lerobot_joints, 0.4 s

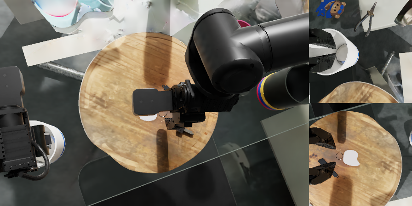R joints -54 -25 93 -105 -82 71 -34, 230 -27 83, 3 10 -99, 96 -27 0, 34. L joints -21 66 -53 -113 122 48 67, 248 292 122, 0 9 -100, -11 -99 -9, 14. Camera 203 141 867, 7 -18 -98, -32 -94 15
{"right_j1.pos": -53.6, "right_j2.pos": -24.5, "right_j3.pos": 92.9, "right_j4.pos": -104.9, "right_j5.pos": -82.1, "right_j6.pos": 71.2, "right_j7.pos": -33.6, "right_grip.pos": 36, "left_j1.pos": -21.3, "left_j2.pos": 65.8, "left_j3.pos": -52.5, "left_j4.pos": -113.3, "left_j5.pos": 121.5, "left_j6.pos": 48.4, "left_j7.pos": 67.4, "left_grip.pos": 14}

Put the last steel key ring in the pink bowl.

{"right_j1.pos": -55.2, "right_j2.pos": -24.5, "right_j3.pos": 95.0, "right_j4.pos": -104.6, "right_j5.pos": -83.1, "right_j6.pos": 69.3, "right_j7.pos": -33.7, "right_grip.pos": 35, "left_j1.pos": -22.9, "left_j2.pos": 69.8, "left_j3.pos": -50.5, "left_j4.pos": -118.9, "left_j5.pos": 128.7, "left_j6.pos": 48.0, "left_j7.pos": 72.1, "left_grip.pos": 15}
